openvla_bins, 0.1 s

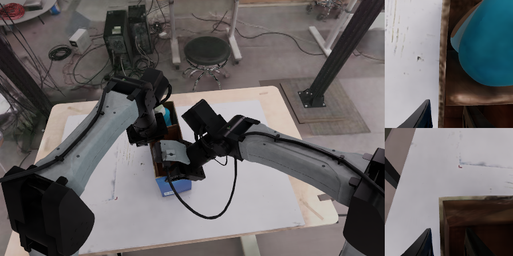R -63 122 587, -71 54 44, -25 -79 56, 28. L -123 37 657, -3 43 90, 94 -28 17, 30. Camera 709, 0 -57 -82

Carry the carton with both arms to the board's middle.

128 125 124 128 128 128 75 128 125 124 129 127 129 78
